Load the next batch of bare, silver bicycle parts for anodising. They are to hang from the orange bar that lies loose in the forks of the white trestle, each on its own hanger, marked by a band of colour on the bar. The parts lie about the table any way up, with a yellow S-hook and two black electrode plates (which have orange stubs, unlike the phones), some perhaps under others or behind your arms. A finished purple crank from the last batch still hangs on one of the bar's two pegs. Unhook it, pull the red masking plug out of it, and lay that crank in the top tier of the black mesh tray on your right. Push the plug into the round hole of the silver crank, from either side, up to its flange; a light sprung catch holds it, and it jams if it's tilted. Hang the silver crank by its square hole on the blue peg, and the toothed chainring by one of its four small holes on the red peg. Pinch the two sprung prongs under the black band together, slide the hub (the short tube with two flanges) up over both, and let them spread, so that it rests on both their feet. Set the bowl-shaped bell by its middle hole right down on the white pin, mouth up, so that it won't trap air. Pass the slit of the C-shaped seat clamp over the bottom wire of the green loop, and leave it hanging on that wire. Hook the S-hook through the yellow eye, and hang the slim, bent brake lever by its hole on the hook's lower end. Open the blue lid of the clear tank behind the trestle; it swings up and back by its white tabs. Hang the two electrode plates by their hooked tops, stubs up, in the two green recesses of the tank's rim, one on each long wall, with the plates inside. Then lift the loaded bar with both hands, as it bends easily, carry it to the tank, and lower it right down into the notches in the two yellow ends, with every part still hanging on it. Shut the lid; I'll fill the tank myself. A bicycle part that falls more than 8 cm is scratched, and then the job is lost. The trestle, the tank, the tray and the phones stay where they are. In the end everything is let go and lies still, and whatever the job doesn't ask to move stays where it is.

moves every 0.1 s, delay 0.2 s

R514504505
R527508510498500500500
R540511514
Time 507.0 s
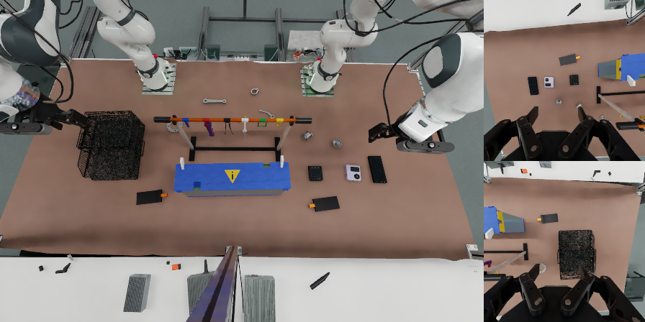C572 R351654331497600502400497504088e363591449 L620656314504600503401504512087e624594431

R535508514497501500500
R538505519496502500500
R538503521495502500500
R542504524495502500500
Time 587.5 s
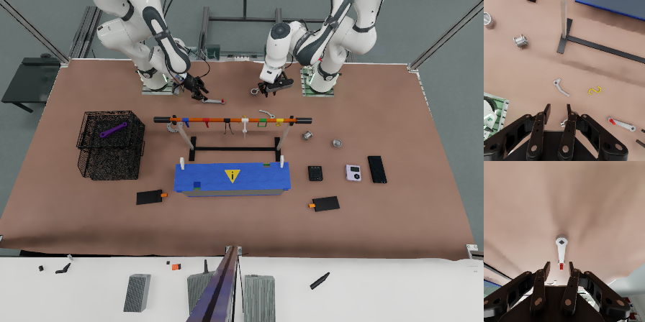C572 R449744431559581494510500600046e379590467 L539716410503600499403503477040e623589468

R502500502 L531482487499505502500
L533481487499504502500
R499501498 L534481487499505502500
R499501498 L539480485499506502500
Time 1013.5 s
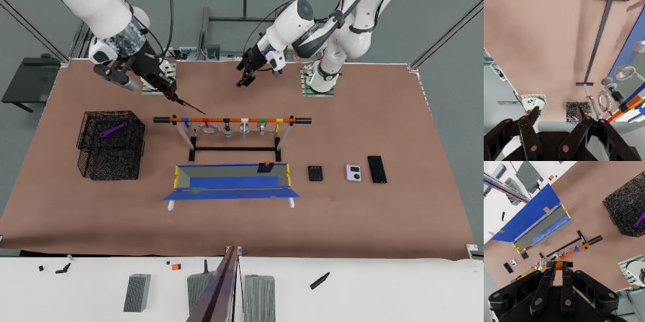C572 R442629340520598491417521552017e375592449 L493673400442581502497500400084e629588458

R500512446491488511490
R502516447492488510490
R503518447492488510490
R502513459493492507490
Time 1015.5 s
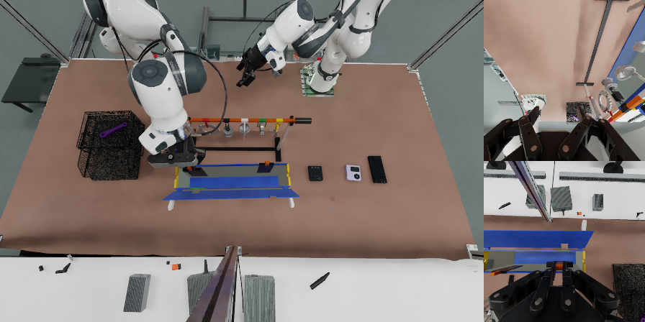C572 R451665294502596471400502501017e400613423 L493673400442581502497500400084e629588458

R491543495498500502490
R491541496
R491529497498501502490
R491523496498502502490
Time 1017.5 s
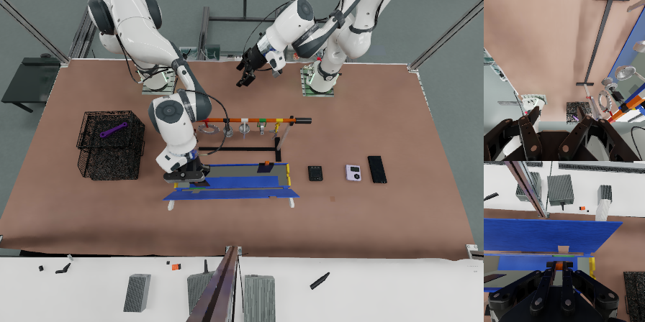C572 R450691290501595470400501500017e401617420 L493673400442581502497500400084e629588458

R497500501
R499498502
R499497502
R499497502
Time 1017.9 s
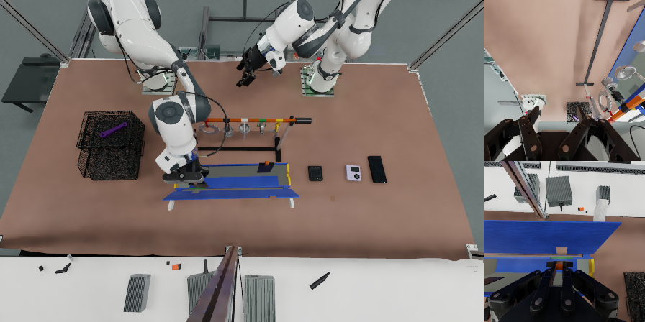C572 R449692289500595469400500501017e401617420 L493673400442581502497500400084e629588458

R499497502
R499498502
R499499503
R499500502
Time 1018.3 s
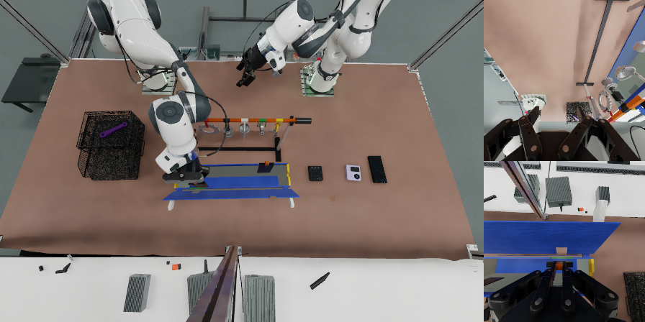C572 R449691289500595468400500501017e401616420 L493673400442581502497500400084e629588458

R500500502
hold
hold
hold
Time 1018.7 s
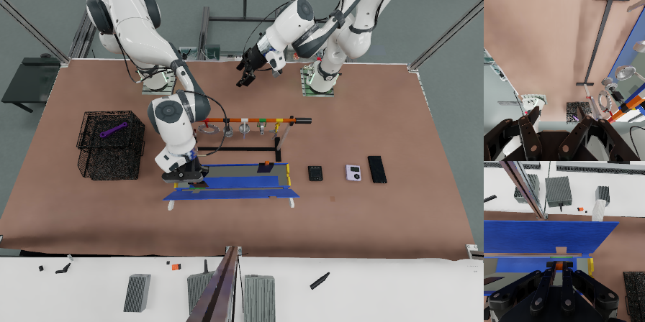C572 R449691290500595469400500501017e400616420 L493673400442581502497500400084e629588458

hold
R499502496
R499504493
R498505490
R498506488
R499509488
R501512487
R502514487
R503513487
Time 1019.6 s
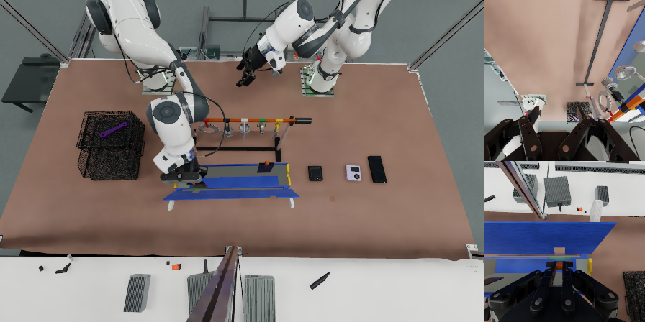C572 R447691289500595469400500502017e400616419 L493673400442581502497500400084e629588458

R504510487
R505507487
R506504487
R506504487
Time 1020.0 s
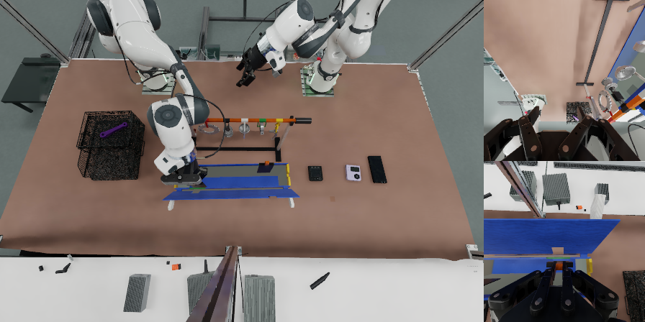C572 R447694289499595470400500502017e400617419 L493673400442581502497500400084e629588458

R506503487
R505502489
R505500493
R504498497
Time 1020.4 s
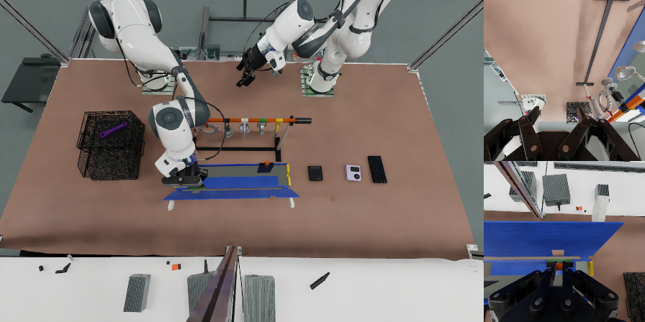C572 R447695286498595469400499502017e401619417 L493673400442581502497500400084e629588458

R503497501
R501496502
R499497502
R499497502
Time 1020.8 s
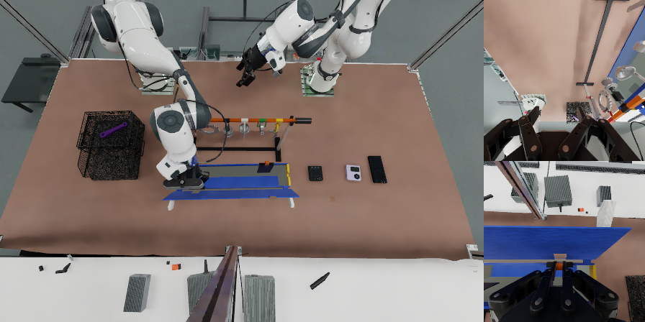C572 R448695285500595469400500501017e401621416 L493673400442581502497500400084e629588458

R498498502
R498498502
R498498502
R498498502
R498498502
R498498502
R498501502
R498505502
R498506502
R498506502
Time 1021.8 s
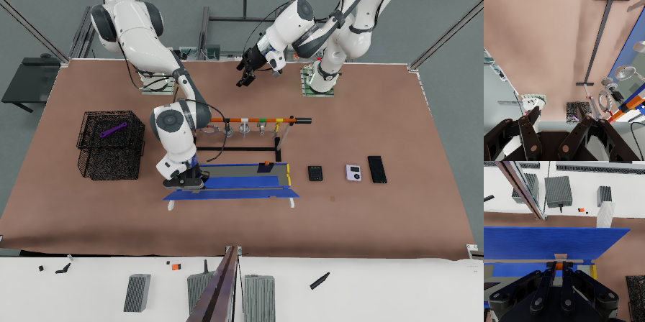C572 R448695285500595469400500501017e401620416 L493673400442581502497500400084e629588458

R498506502
R498506502
R498506502
R499505502
R500503501
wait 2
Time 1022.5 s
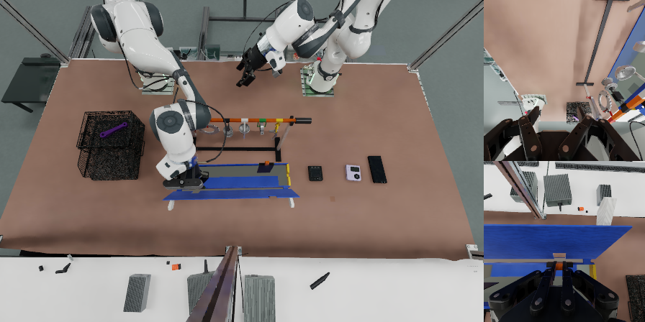C572 R448696286500595469400500501017e401620416 L493673400442581502497500400084e629588458

hold
R501499501
R501499502
R501499502
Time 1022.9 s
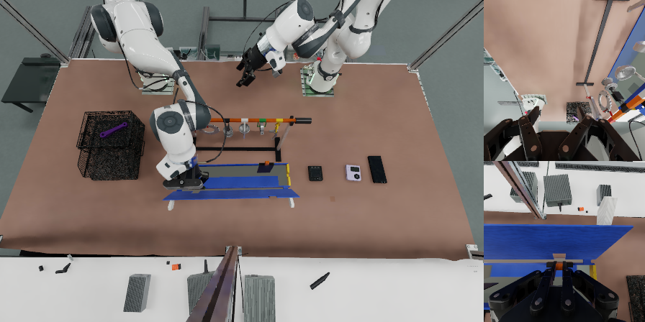C572 R448697285500595469400500501017e401620416 L493673400442581502497500400084e629588458

R501499502
R501500502
hold
hold
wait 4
